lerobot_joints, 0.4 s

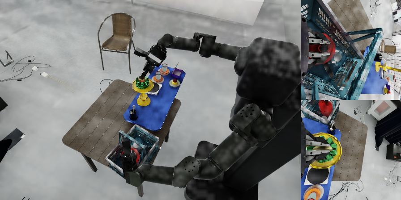R joints -81 -17 63 -52 -115 63 -46, 643 -68 383, 46 21 -86, 21 -97 -12, 12. L joints -42 46 -59 -45 33 -4 -54, 545 353 133, 37 -62 -69, -86 -51 0, 27. Camera 228 750 1192, 26 -60 -75, -92 -39 0
{"right_j1.pos": -80.8, "right_j2.pos": -17.4, "right_j3.pos": 63.2, "right_j4.pos": -51.7, "right_j5.pos": -115.0, "right_j6.pos": 63.4, "right_j7.pos": -46.3, "right_grip.pos": 11, "left_j1.pos": -41.6, "left_j2.pos": 46.4, "left_j3.pos": -58.7, "left_j4.pos": -45.3, "left_j5.pos": 32.5, "left_j6.pos": -4.3, "left_j7.pos": -53.9, "left_grip.pos": 25}

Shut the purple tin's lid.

{"right_j1.pos": -80.8, "right_j2.pos": -17.4, "right_j3.pos": 63.2, "right_j4.pos": -51.7, "right_j5.pos": -115.0, "right_j6.pos": 63.4, "right_j7.pos": -46.3, "right_grip.pos": 20, "left_j1.pos": -41.6, "left_j2.pos": 46.3, "left_j3.pos": -58.7, "left_j4.pos": -45.4, "left_j5.pos": 32.5, "left_j6.pos": -4.3, "left_j7.pos": -53.8, "left_grip.pos": 42}
